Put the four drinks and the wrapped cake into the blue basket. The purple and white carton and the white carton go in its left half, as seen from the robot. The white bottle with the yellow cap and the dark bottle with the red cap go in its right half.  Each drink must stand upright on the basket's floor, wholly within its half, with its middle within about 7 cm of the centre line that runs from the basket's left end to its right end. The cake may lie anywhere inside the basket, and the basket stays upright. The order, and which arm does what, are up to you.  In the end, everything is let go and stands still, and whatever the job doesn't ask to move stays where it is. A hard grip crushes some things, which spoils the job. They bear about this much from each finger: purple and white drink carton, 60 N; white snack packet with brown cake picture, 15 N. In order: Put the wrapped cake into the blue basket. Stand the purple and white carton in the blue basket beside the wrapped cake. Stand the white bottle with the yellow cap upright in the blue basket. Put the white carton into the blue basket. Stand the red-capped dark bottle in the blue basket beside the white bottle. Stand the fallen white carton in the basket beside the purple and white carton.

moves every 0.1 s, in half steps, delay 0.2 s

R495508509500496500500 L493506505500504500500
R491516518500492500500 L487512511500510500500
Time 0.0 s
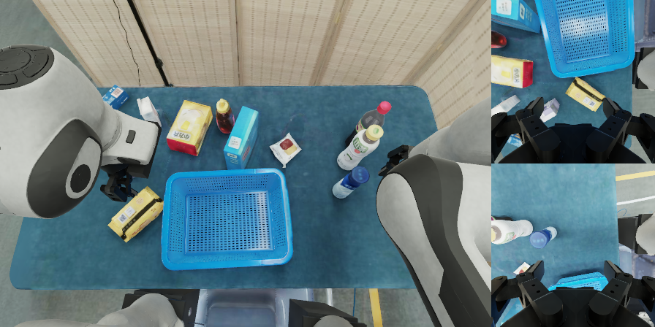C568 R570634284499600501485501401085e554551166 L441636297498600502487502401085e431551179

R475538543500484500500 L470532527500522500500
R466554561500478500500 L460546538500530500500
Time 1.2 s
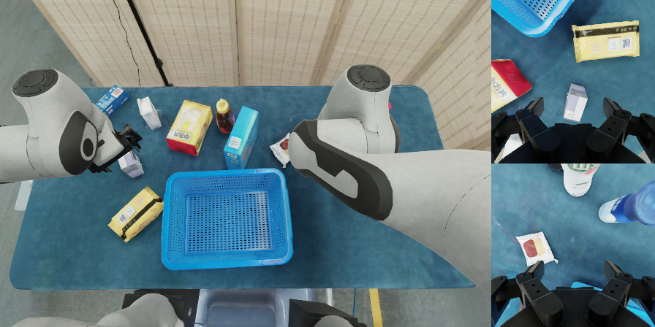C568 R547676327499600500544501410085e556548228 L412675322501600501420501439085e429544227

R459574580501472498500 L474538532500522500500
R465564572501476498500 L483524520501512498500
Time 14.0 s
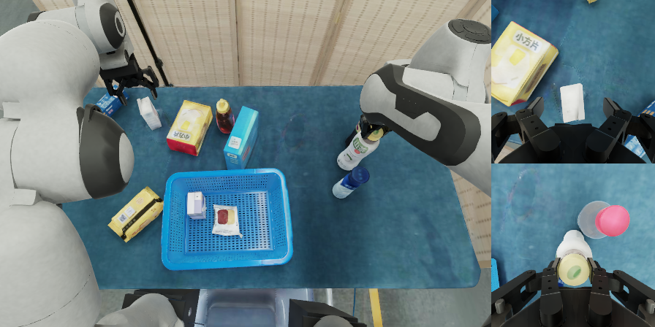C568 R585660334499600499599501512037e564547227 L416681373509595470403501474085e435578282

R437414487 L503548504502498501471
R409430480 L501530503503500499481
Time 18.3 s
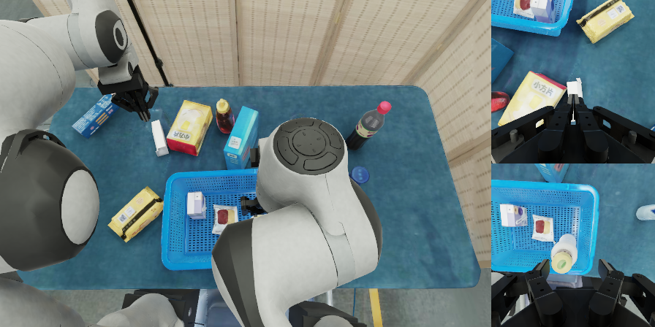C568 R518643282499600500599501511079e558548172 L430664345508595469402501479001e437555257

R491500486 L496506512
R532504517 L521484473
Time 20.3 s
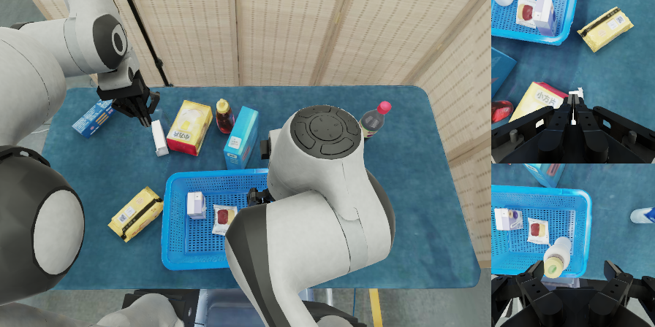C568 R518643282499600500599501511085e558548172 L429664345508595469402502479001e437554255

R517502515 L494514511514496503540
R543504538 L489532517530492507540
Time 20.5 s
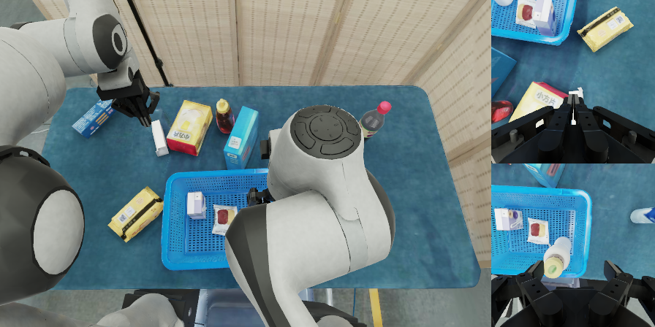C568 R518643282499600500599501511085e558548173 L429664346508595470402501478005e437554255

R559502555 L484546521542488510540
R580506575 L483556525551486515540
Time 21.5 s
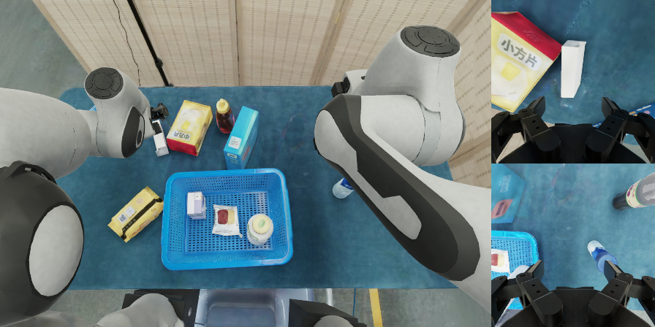C568 R560647320499600500599501511085e559543207 L422683357489594531408502461085e438552252

R593504589497500501500
R592504588
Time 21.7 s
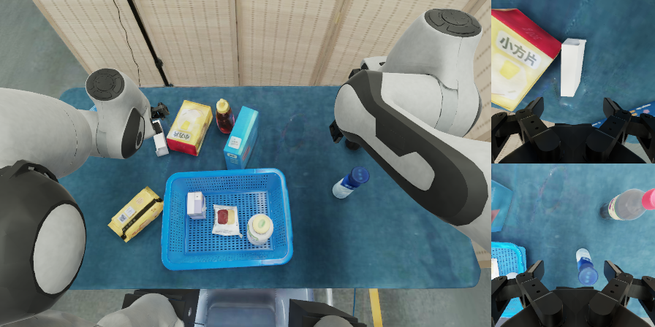C568 R570648329499600500599501511085e560545216 L422683357489595530408502461085e439553252

R592504588
R578502576
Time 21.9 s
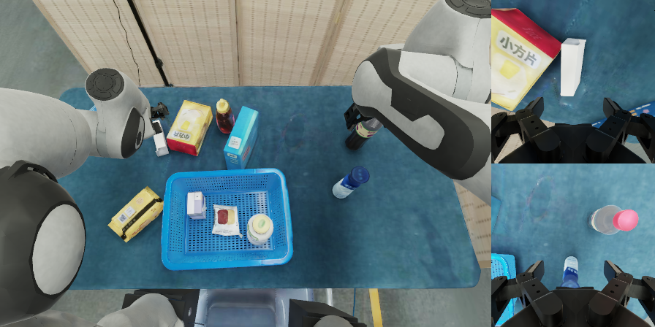C568 R581649338500600499599500511085e562547226 L422683357489595530408502461085e439552252

R565500565497498501500
R539498543
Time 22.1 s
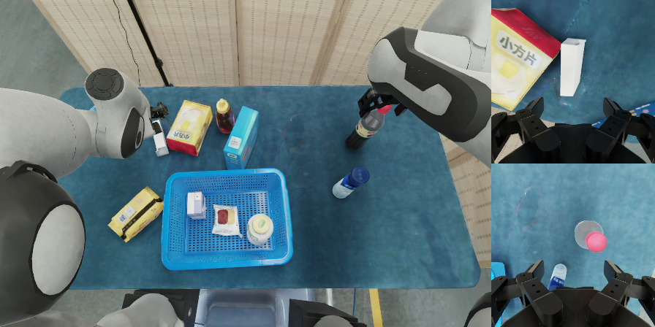C568 R590650346500600499599500511085e565550234 L422683357489595530408502461085e439552252

R524498528
R507498508
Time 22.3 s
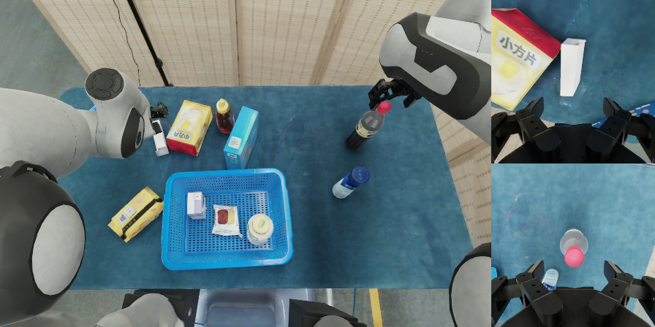C568 R595650351500600498599500512085e566553239 L422683357489595530408502461085e439552252

R501494503
R496496500
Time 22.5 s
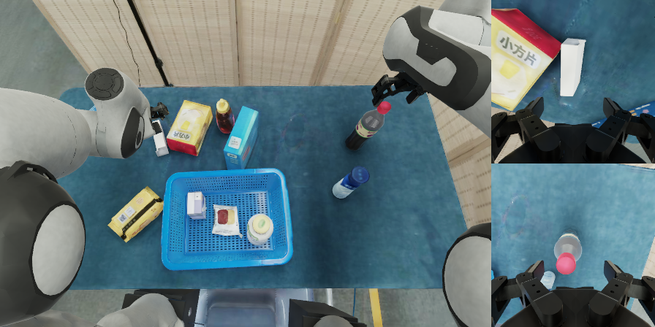C568 R596650353500600498599500512085e567554241 L422683357489595530408502461085e439552252

R496496500
R496498500
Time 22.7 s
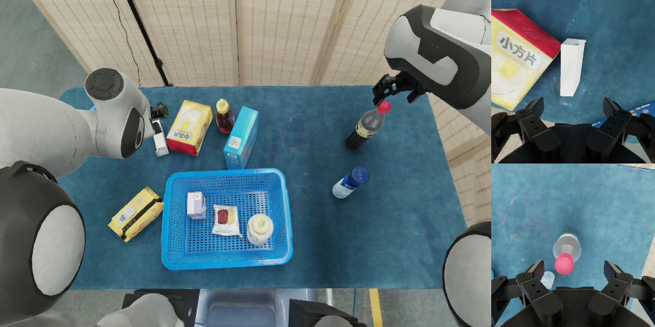C568 R596650353500600498599500512085e567554241 L422683357489595530408502461085e439552252

R496498500
R497498501
R497498501
R497498501
R497496501
R497496501
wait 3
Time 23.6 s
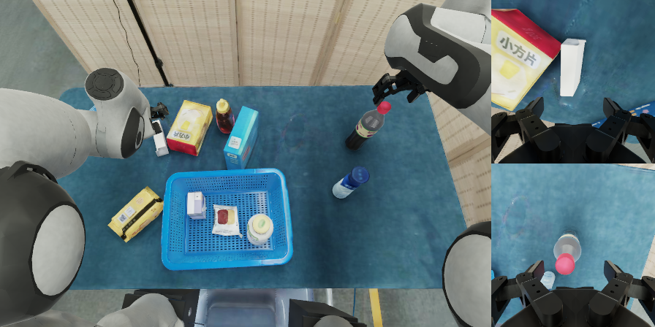C568 R596650353500600498599500512085e567554241 L422683357489595530408502461085e439552252

R491504495 L504510502499504497465
R485510490502500501500 L504518505498508495465
R480524487504500502465 L503534508497510492468
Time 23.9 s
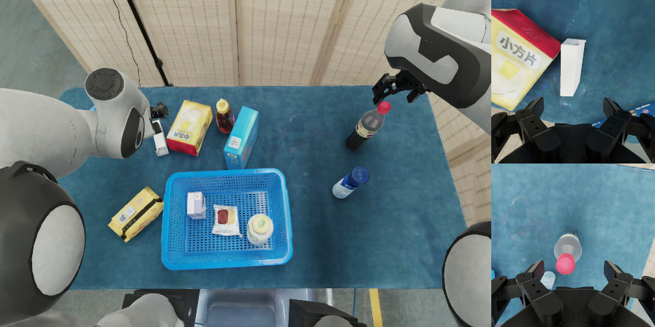C568 R596650353499600498599501512085e567554241 L422683357489595530407502462082e438553253

R483532489504500500465 L502542513496510491477
R490528493503500499468 L504548509497506494487
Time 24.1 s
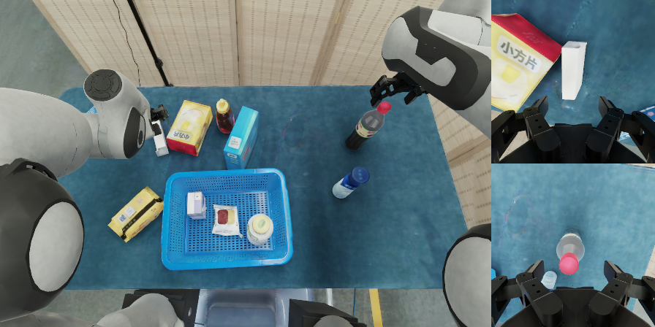C568 R594652351499600499599501512082e566554240 L423686357493595529406504465064e437554255

R496518498501502498477 L503548508
R502506501500502500460 L502546505
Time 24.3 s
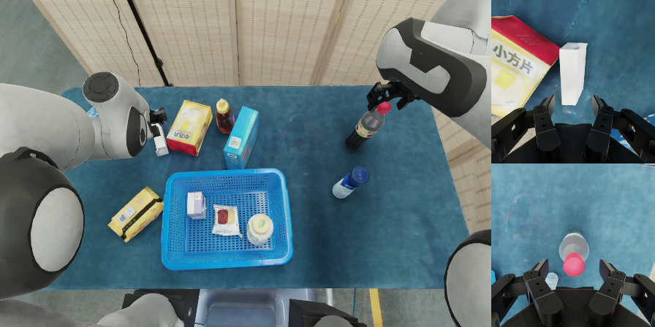C568 R592656351499600499599501512063e566553240 L423691357496596527406506468050e436556258

R502504501500500500460 L500546504
R501502503500500500460 L500532504
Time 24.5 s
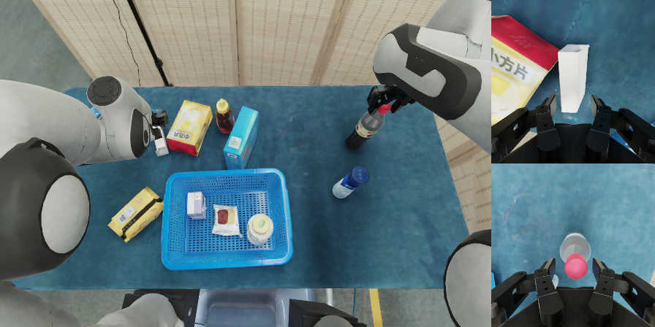C568 R592656350499600499599501512050e566554240 L423696357496596528405506468050e436558262

R499500502500500500460 L500522504
R499500502500500500466 L502508505501500498460
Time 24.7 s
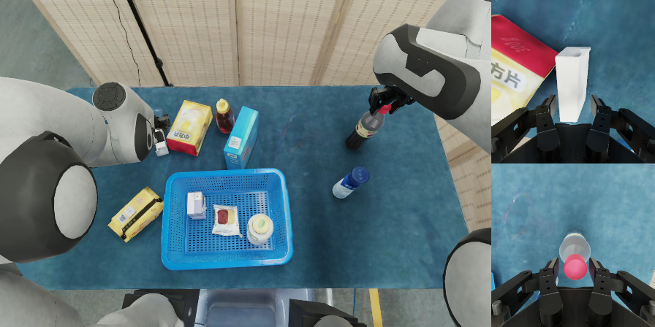C568 R593657350499600499599501512035e566554240 L423700357496596528405505468050e436560264

R500500500500500500472 L500504504500500500460
R500500500500500500472 L498502504500500500460
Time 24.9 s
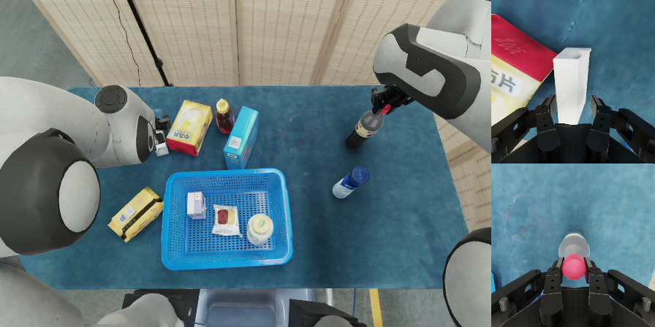C568 R593656351499600499599501512028e566554240 L423701357496596528406506468047e435561265

R500500500500500500472 L501502503500500500462
L502504501500500500470
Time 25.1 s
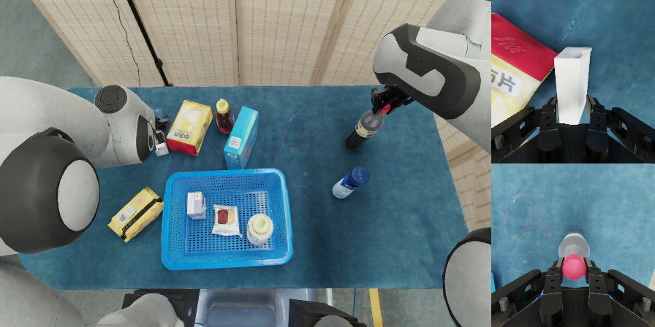C568 R593656351499600499599501512028e566554240 L423700358496596528405506468030e435561265

L502504501500500500471
L502504501500500500471
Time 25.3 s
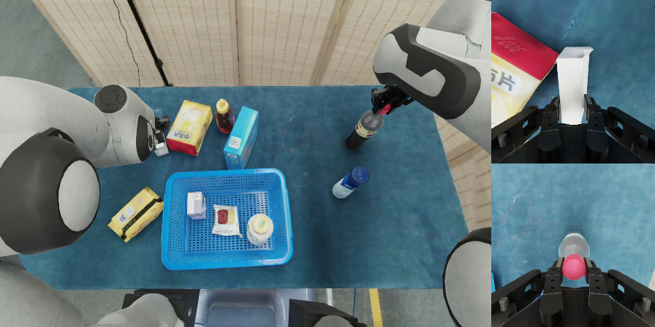C568 R593656351499600499599501512028e566554240 L423700358496596528405506468029e435561265

L502504501
L502504501
L502504501
R498488499 L502492501
R496474498 L502480501
R487442491 L500450496496502498490
R478416486 L496426491490502497490
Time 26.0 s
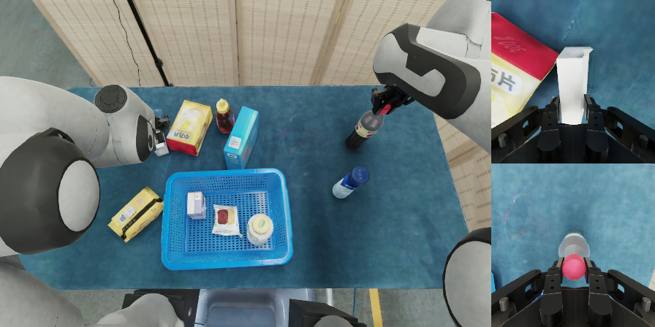C568 R592656350499600499599501512028e566553240 L423700358496596528405506468029e435560264

R442416463 L486432475475502492490
R418436446 L480456465461504489490
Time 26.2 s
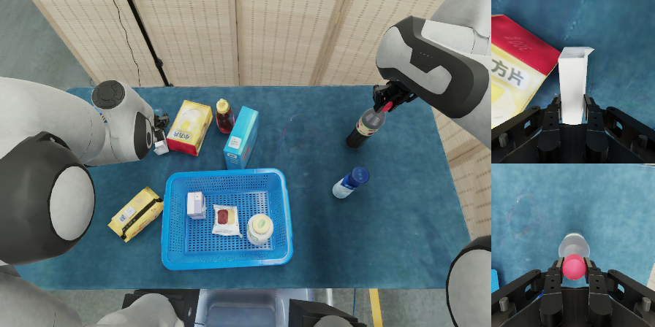C568 R590648349498600499599502512028e565551236 L423693357498597525405506469028e435557260

R395456429 L476488458449506485490
R394458427 L477496461447508484490
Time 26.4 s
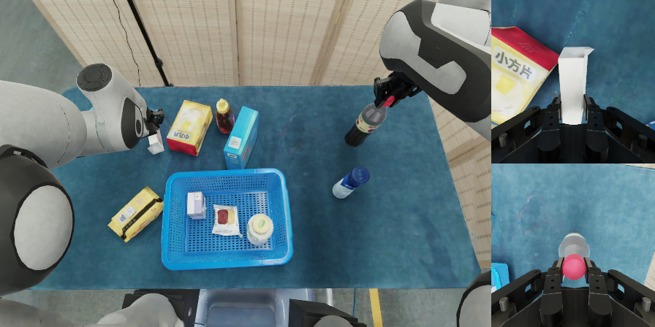C568 R582641344498600499599502512028e563548229 L421688352502599512405505469028e433555256

R396454428 L477500457446508483490
R395454429 L475500458447506486490
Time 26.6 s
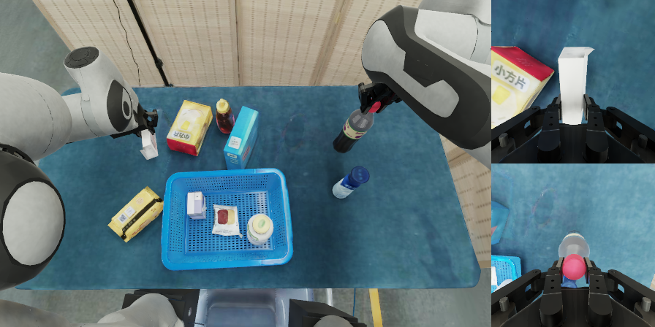C568 R570637337498600499599502512028e561546221 L419689347507599492405504471028e431556258

R395456429 L476498456444506487490
R395458429 L475496458444508487490
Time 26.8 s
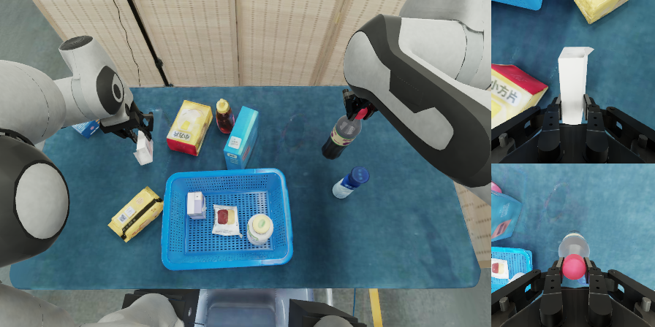C568 R559633330499600499599502512028e559544212 L416689342512595473404504472028e429560263

R393458429 L475496458444508487490
R391460428 L472494458445508489490
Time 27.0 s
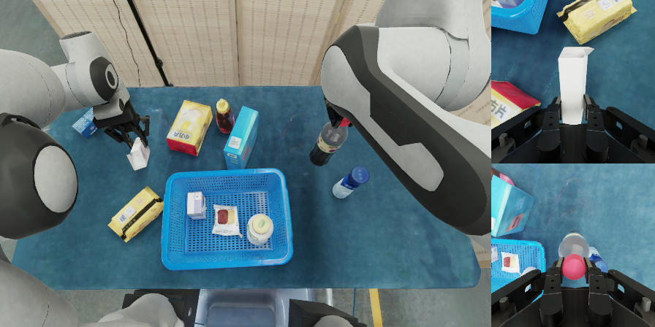C568 R548629322499600499599501512028e557543205 L414690337516587453404503474028e427565270

R391468428 L473494457445510489490
R391478428 L472494458445510489490
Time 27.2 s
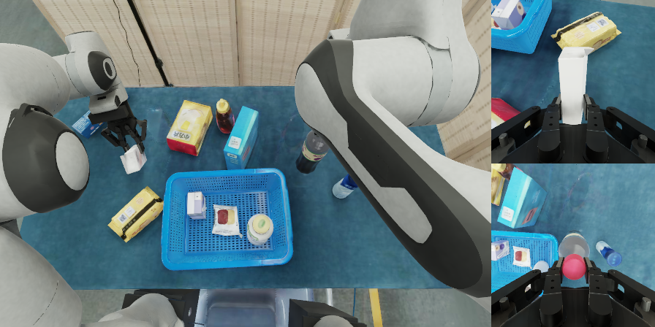C568 R536625315499600499599501512028e556543198 L412690331518575436403502476028e425573277

R401498435 L472498458444508491490
R409512441 L471502460444508491490
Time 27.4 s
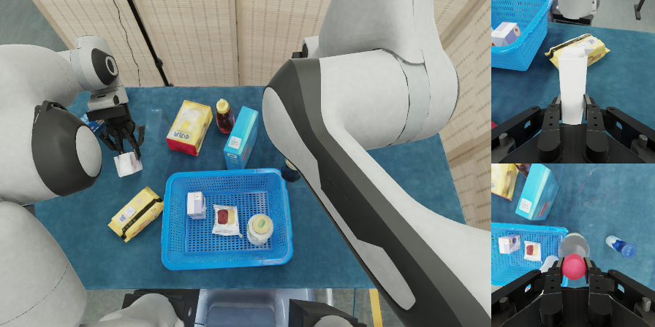C568 R525623307499600499599501512028e556543192 L410691326517560422402501479028e423582283

R436554458 L477524470456506493490
R452588471 L482542479467506494490
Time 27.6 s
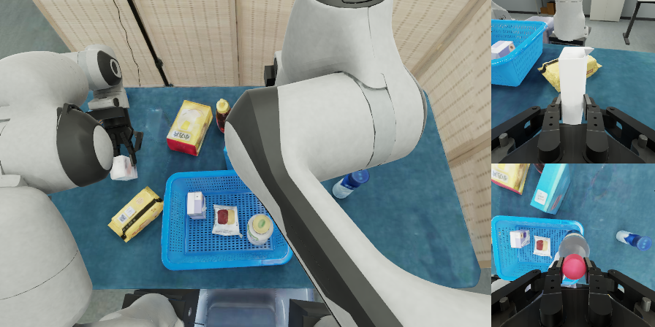C568 R515624301499600498599501512028e555544189 L407692321517542411402500482028e421594288

R474614484 L489548490484502496490
R480614492 L495542497492502498490
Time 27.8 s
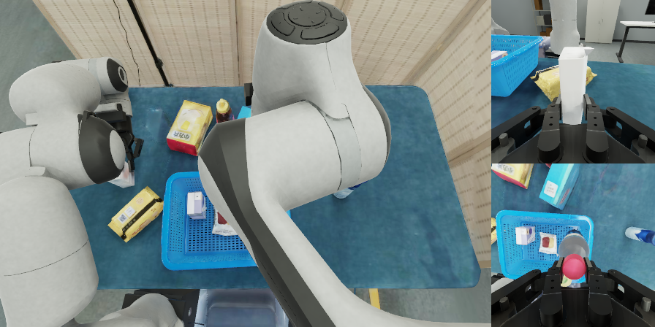C568 R510633297499600498599501512028e555544189 L405697318516531406401500484028e420604292

R487584500 L497526505
R493562501 L498512504
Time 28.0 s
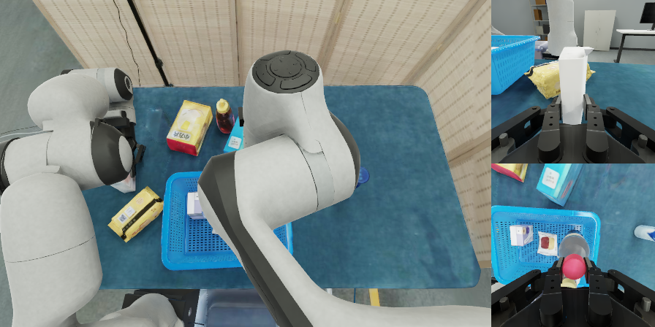C568 R508646296499600498599501512028e554544192 L405703317515528405401501484028e420610293

R496530503 L498506504
R498518504 L498506504
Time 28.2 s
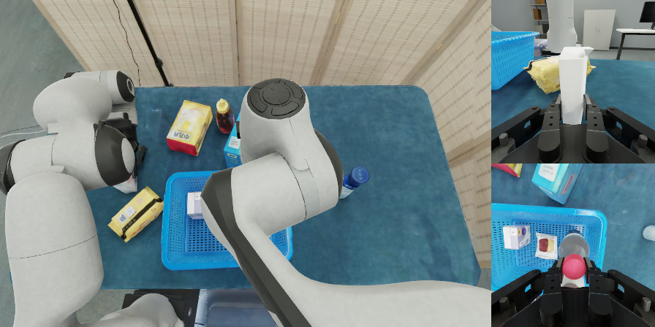C568 R507653296499600498599501512028e553543195 L405703318515528405401501485028e420612294

R498504504 L498506504
L499506502
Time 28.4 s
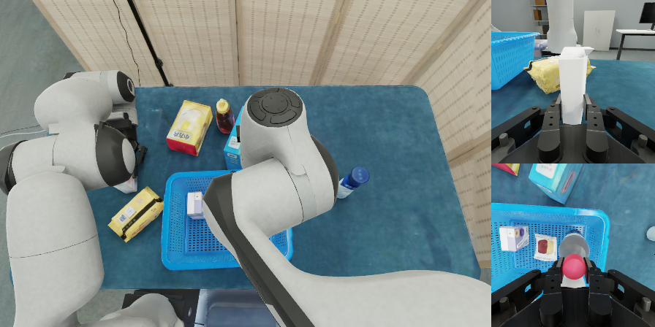C568 R507655296499600499599501512028e553543197 L405704318515527405401500485028e420613294

L499506502
L499504502
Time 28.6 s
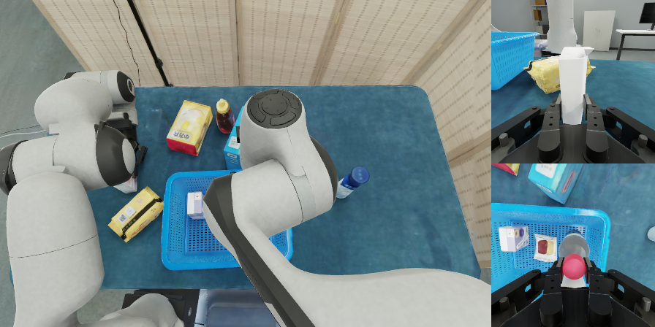C568 R507655296499600499599501512028e553543197 L405704318515527405401500485028e420613294

L499506502
L499506502
L499506502
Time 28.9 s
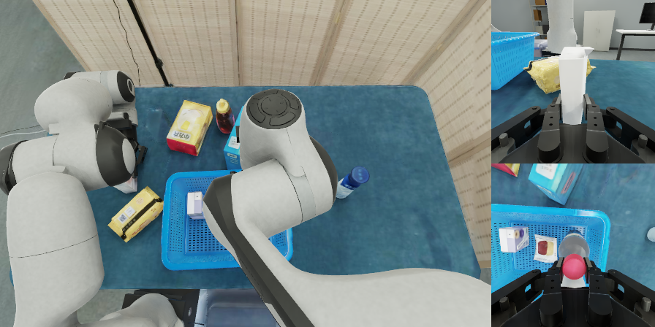C568 R507655296499600499599501512028e553543197 L405704318515527405401500485028e420613294

L499504502
R500498500501500498522 L498504504502498501540
R501498498501500498522 L498504504502498501540
